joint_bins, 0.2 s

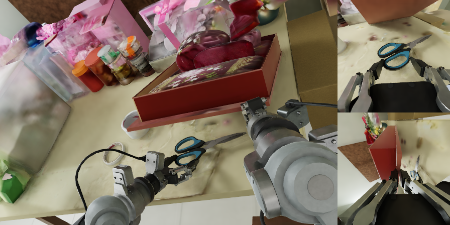R joints -49 69 17 131 122 20 67, 531 -78 217, 81 41 -41, -48 6 -88, 9. L joints 34 -34 23 -113 -70 23 -29, 560 155 34, 77 -28 -58, -34 -94 0, 71. Camera 91 -242 705, 63 46 -63, 12 -86 -50

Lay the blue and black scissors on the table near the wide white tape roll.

128 128 128 128 128 128 128 0 135 133 124 123 121 122 114 103
